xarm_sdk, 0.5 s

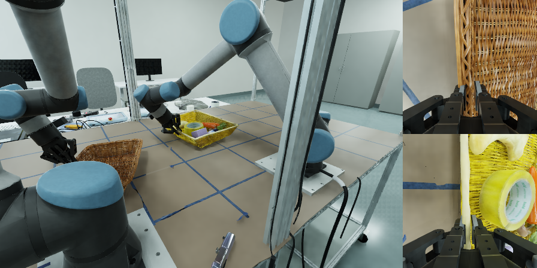R 511 -71 68, 6 -62 -79, 8 -78 62, 7. L 432 410 70, -18 -38 -91, -37 -83 42, 10. Camera -343 355 440, 77 -52 -38, -56 -83 0
right.set_servo_cartesian([510.8, -70.7, 67.8, 141.8, 0.3, 5.7])
right.set_gripper_position(68)
left.set_servo_cartesian([431.6, 409.5, 70.4, 155.4, 0.4, -24.3])
left.set_gripper_position(103)

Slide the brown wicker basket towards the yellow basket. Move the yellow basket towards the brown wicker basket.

right.set_servo_cartesian([504.5, -39.8, 68.2, 141.8, 0.3, 4.7])
right.set_gripper_position(2)
left.set_servo_cartesian([426.8, 399.2, 72.3, 155.6, 0.2, -19.0])
left.set_gripper_position(1)
